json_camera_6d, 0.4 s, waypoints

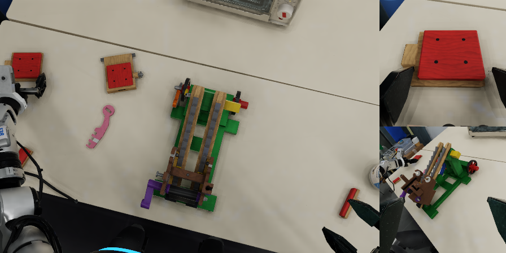R 241 145 571, -67 -61 42, 72 -38 58, 81. L -389 -118 853, 0 -70 71, 100 0 -1, 81. Camera 808, 0 -26 -97
{"right": {"position": [0.241, 0.145, 0.571], "rotation": [0.193, -0.691, -0.697, 0.718, -0.384, 0.580], "gripper": 0.081}, "left": {"position": [-0.389, -0.118, 0.853], "rotation": [-0.005, -0.712, -0.702, 1.000, -0.001, -0.005], "gripper": 0.081}}

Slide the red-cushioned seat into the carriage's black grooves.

{"right": {"position": [0.241, 0.145, 0.571], "rotation": [0.195, -0.689, -0.698, 0.718, -0.384, 0.581], "gripper": 0.082}, "left": {"position": [-0.389, -0.120, 0.849], "rotation": [-0.005, -0.712, -0.702, 1.000, -0.001, -0.005], "gripper": 0.027}}
